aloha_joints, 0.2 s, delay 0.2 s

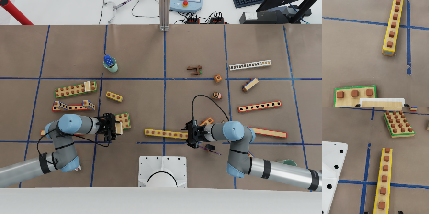R joints 16 -83 114 -41 103 -7, 239 -107 110, 4 59 -81, 100 4 8, 45. L joints -23 -87 -118 -134 -107 2, 270 240 110, 4 -42 -91, -99 -11 1, 63. Camera 143 -10 1103, 24 2 -97, 1 -100 -2
[-0.406, -1.527, -2.057, -2.347, -1.871, 0.041, 0.72, 0.273, -1.446, 1.996, -0.724, 1.803, -0.126, 0.52]

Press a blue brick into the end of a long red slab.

[-0.463, -1.383, -1.901, -2.643, -1.887, -0.024, 0.26, 0.374, -1.580, 2.295, -1.222, 1.967, -0.947, 0.52]
